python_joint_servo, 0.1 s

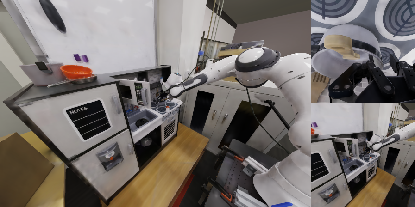R joints -47 59 48 -87 -44 154 -9, 813 -80 43, 50 18 -85, -33 94 0, 38. Camera 227 451 464, 67 -57 -48, -67 -74 -4
arm.servo_j([-0.818, 1.028, 0.842, -1.522, -0.766, 2.693, -0.161])
arm.gripper.move(0.038)

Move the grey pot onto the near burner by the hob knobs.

arm.servo_j([-0.813, 1.040, 0.843, -1.504, -0.764, 2.685, -0.172])
arm.gripper.move(0.039)
